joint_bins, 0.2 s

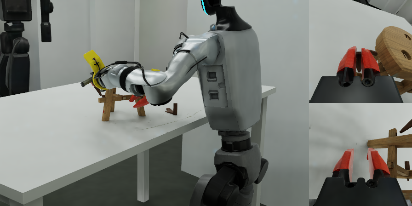R joints -87 -13 91 -19 74 38 -52, 225 138 68, 55 66 -52, 78 -17 61, 18. L joints -6 68 2 -13 -88 23 -7, 339 196 129, 86 -46 -23, -34 -84 42, 6. Camera -548 1095 352, 57 -79 -23, -81 -59 1

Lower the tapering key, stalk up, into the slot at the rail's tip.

128 128 128 128 128 128 128 59 138 120 130 120 138 115 130 0
